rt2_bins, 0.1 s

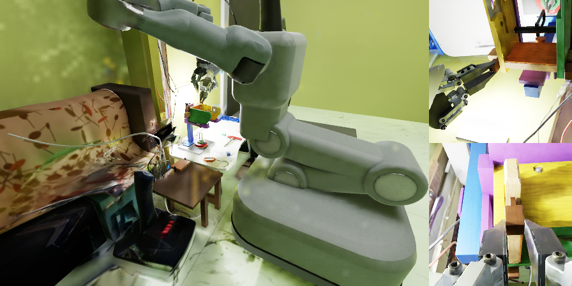R 378 -127 255, 5 57 -82, -100 5 -2, 15. L 294 -32 354, 20 -41 -89, 25 90 -36, 100. Camera -223 800 567, 44 -77 -46, -87 -49 -1

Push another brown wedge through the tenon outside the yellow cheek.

0 128 128 129 128 128 128 186 129 136 120 132 131 131 17
